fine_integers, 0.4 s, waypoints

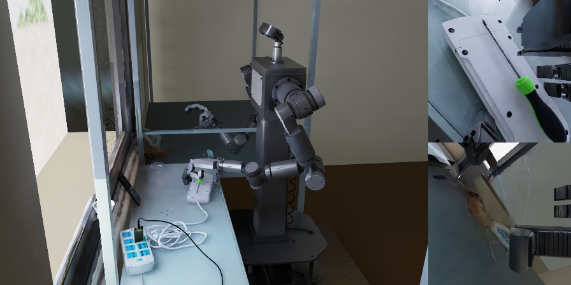R 360 -417 162, 93 3 -36, -15 94 -30, 124, tips -60 -28 152, -103 -169 146, -79 -190 142, -6 -90 64. L 352 110 33, 1 1 -100, 98 -21 1, 91, tips -58 62 142, -83 173 130, -51 179 130, -11 105 33. Camera 469 1838 865, -9 -93 -34, -99 10 0
36040,-41688,16219,-3521,19157,-1964,12400,-6039,-2832,15183,-10285,-16943,14600,-7860,-19017,14209,-563,-8992,6382,35225,11023,3307,-24387,-19801,-241,9135,-5829,6152,14153,-8307,17258,13007,-5077,17911,12997,-1095,10482,3274

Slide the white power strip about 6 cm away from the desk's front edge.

36041,-41696,16216,-3541,19158,-1982,12400,-6039,-2831,15183,-10285,-16943,14600,-7860,-19017,14209,-563,-8992,6382,35773,10905,3274,-24373,-19823,-183,8174,-5829,6152,14153,-8285,17219,13011,-4717,17183,12991,-1084,10482,3312
